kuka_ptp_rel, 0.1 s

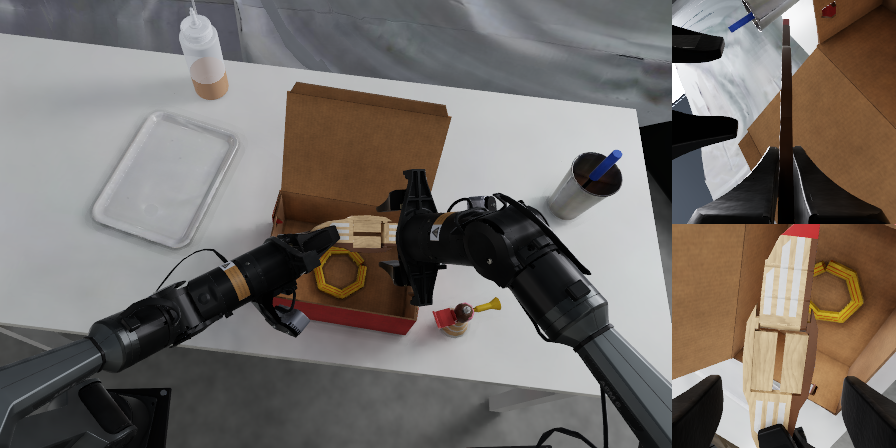R joints 27 85 -70 11 51 106, 276 -48 229, 31 42 -85, -88 -20 -42, 67. L joints -40 75 -28 19 -31 106, 270 35 210, 66 -72 -21, 28 49 -82, 7. Camera -2 14 851, 42 2 -91, 14 -99 5

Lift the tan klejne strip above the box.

R: PTP_REL {A1 0.55, A2 -0.08, A3 0.00, A4 -1.64, A5 0.42, A6 -2.20}
R: GRIP(57.7)
L: PTP_REL {A1 -0.18, A2 -0.42, A3 0.63, A4 0.09, A5 0.24, A6 -4.32}
L: GRIP(0.0)
